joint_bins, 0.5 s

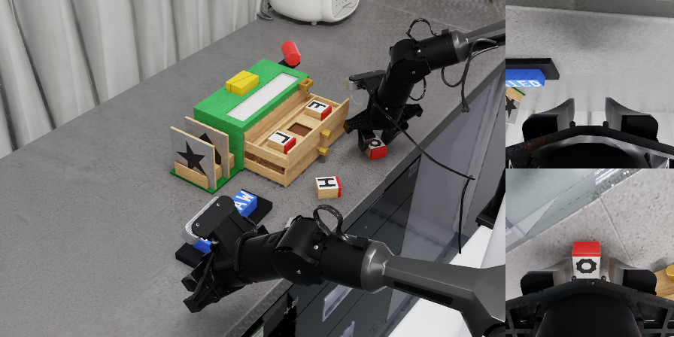R joints 28 86 -54 -14 55 64, 274 -210 34, 22 -13 -97, 50 86 0, 47. L joints 9 49 -31 -6 29 8, 256 325 117, 74 6 -67, -8 100 0, 40. Camera -188 752 806, 49 -60 -63, -78 -63 0

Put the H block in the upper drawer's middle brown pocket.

148 117 125 128 121 96 136 128 128 128 128 128 128 117
